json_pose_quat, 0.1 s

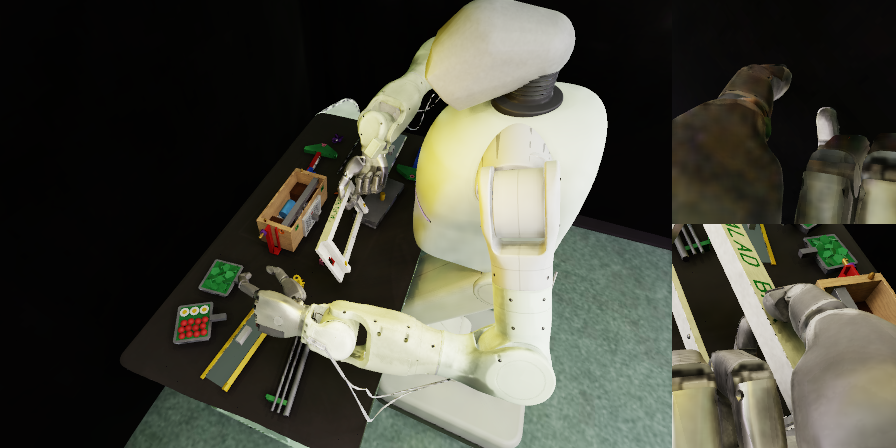R 353 66 191, 36 91 -21, 56 -3 83, 13, tips -28 -86 195, -25 -103 195, -15 -76 100, 4 -80 92, 22 -87 79. L 449 351 200, 70 -68 -21, 71 70 9, 35, tips -35 83 196, -34 125 195, -12 79 98, 5 80 91, 24 86 80. Camera 148 690 863, 22 -61 -76, -94 -34 0
{"right": {"position": [0.353, 0.066, 0.191], "rotation": [0.057, -0.350, -0.693, -0.627], "gripper": 0.013, "thumb": [-0.028, -0.086, 0.195], "index": [-0.025, -0.103, 0.195], "middle": [-0.015, -0.076, 0.100], "ring": [0.004, -0.080, 0.092], "little": [0.022, -0.087, 0.079]}, "left": {"position": [0.449, 0.351, 0.200], "rotation": [0.592, 0.327, 0.706, -0.209], "gripper": 0.035, "thumb": [-0.035, 0.083, 0.196], "index": [-0.034, 0.125, 0.195], "middle": [-0.012, 0.079, 0.098], "ring": [0.005, 0.080, 0.091], "little": [0.024, 0.086, 0.080]}}

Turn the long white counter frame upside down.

{"right": {"position": [0.337, 0.077, 0.151], "rotation": [0.135, -0.438, -0.671, -0.582], "gripper": 0.000}, "left": {"position": [0.449, 0.351, 0.201], "rotation": [0.592, 0.328, 0.706, -0.209], "gripper": 0.036, "index": [-0.033, 0.125, 0.195]}}
